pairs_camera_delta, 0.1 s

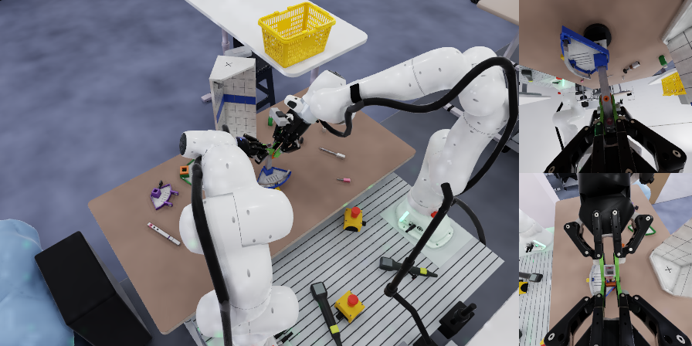R 57 -78 1357, -58 70 42, -46 -70 54, 24. L 33 -84 1329, 76 0 65, -46 -70 54, 19. Camera 1171, 0 -63 -78

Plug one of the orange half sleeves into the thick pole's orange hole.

R: position x=-4 y=+1 z=-1 rotation rx=+0.0 ry=+0.0 rz=+0.0 grip=-24 | L: position x=+0 y=+0 z=+0 grip=-19
